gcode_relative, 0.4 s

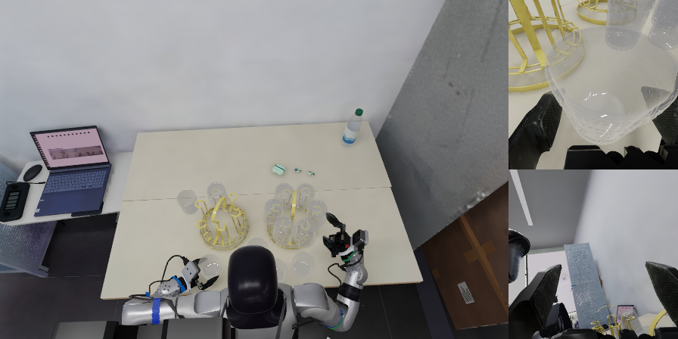R 197 -223 294, 36 58 73, 93 -31 -22, 82. L 161 167 52, 50 -78 -39, -84 -55 2, 75. Camera -129 -6 1128, 55 -1 -83, -6 -100 -3

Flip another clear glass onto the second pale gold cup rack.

T1 G91 G1 X-3.0 Y-2.7 Z-11.6 A6.9 B1.1 C-2.7 S81.8
T2 G91 G1 X-0.7 Y0.2 Z17.1 A0.3 B-0.1 C-0.1 S57.9
